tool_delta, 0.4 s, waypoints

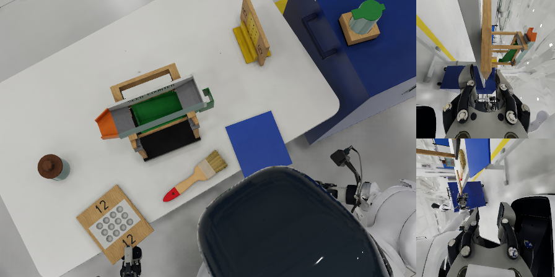R 285 1298 105, -87 47 13, 48 87 11, 39. L -220 1308 -57, -9 0 100, 0 -100 0, 38. Camera 1314, 0 98 19, 100 0 0

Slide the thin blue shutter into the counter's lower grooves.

R530499532531510514499 L497500514500501500462
